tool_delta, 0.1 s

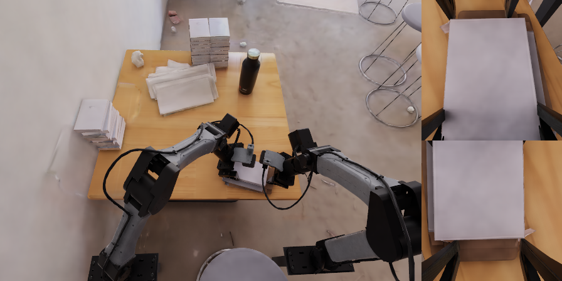R 234 785 299, -40 91 12, 28 -1 96, 66. L 117 790 325, 55 81 -18, -28 -2 -96, 86. Camera 818, 1 87 49, 100 -1 0

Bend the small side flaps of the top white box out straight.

R496498499501499499502 L499498499501499499498
